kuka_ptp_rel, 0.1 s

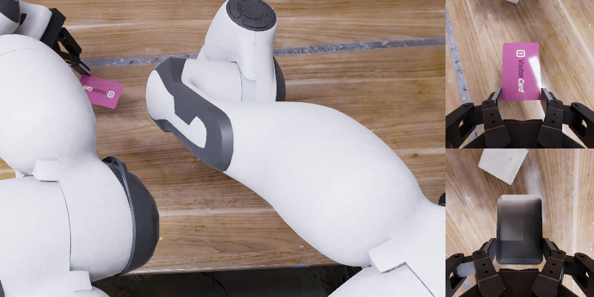R joints 44 26 -20 -111 34 137 60, 557 57 125, -3 26 -97, -97 23 9, 61. L joints -24 48 48 -86 -55 93 102, 641 282 141, -17 -45 -88, -94 34 0, 50. Camera 157 35 1006, 36 -2 -93, -6 -100 0

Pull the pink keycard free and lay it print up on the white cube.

R: PTP_REL {A1 1.73, A2 2.32, A3 -1.25, A4 2.52, A5 -3.28, A6 -1.79, A7 4.35}
R: GRIP(50.3)
L: PTP_REL {A1 0.03, A2 -0.03, A3 -0.04, A4 -0.10, A5 -0.12, A6 -0.17, A7 0.08}
L: GRIP(40.3)
